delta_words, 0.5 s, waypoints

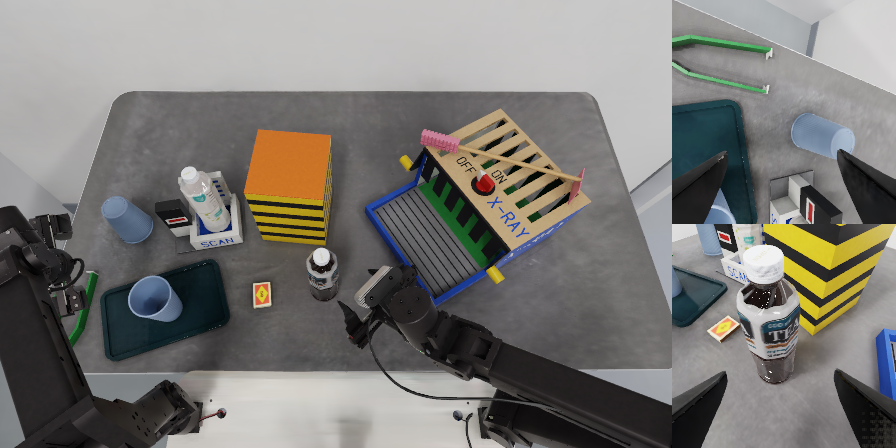R 40 734 215, -61 55 57, 69 2 72, 83. L -483 698 257, -31 87 38, -20 -44 87, 87. Camera 893, 0 90 43, 100 0 0

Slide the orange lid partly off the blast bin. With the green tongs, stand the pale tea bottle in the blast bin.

R right 38 up 75 away 88 tipnear 24 cw 14 tipleft 13 open 1 L left 59 down 16 near 31 ccw 30 tipright 16 open 2
